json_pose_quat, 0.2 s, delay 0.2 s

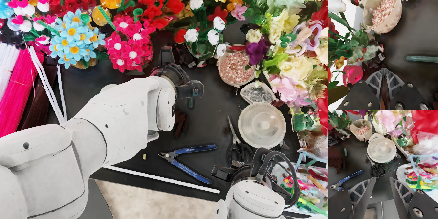R 268 -163 83, 47 -9 -88, -17 -98 0, 35. L 471 22 19, 57 -15 -81, -82 -16 -55, 0. Camera 108 -21 1059, 25 5 -97, 18 -98 0
{"right": {"position": [0.268, -0.163, 0.083], "rotation": [0.023, 0.966, -0.084, 0.244], "gripper": 0.035}, "left": {"position": [0.471, 0.022, 0.019], "rotation": [0.143, -0.711, 0.630, -0.277], "gripper": 0.000}}

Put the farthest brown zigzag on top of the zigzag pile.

{"right": {"gripper": 0.036}, "left": {"position": [0.469, 0.023, 0.019], "rotation": [0.144, -0.711, 0.630, -0.278]}}
